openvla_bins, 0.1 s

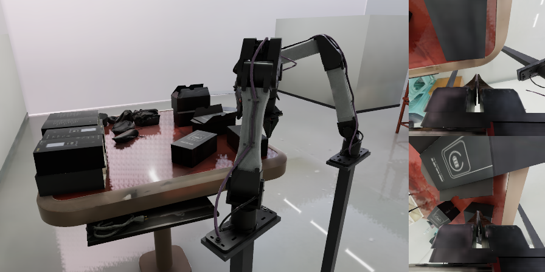R 150 -89 1249, -41 74 53, 90 21 39, 0. L 230 -9 1035, 2 77 63, 96 -19 21, 0. Camera 469, -1 -93 -36

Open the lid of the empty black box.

128 128 128 128 128 128 0 128 129 128 128 128 129 0
